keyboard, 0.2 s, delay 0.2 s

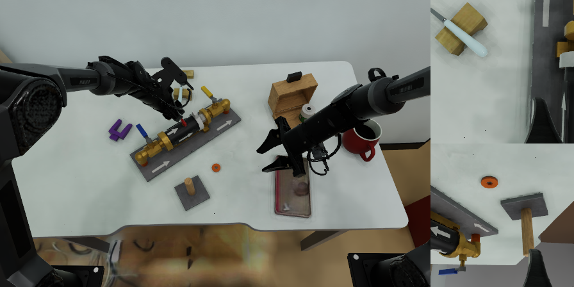R 100 577 273, -66 74 -11, 17 0 -98, 45. L -132 596 449, 30 89 34, 64 8 -76, 41. Camera 728, -3 87 48, 100 3 0

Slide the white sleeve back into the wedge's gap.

L> f1
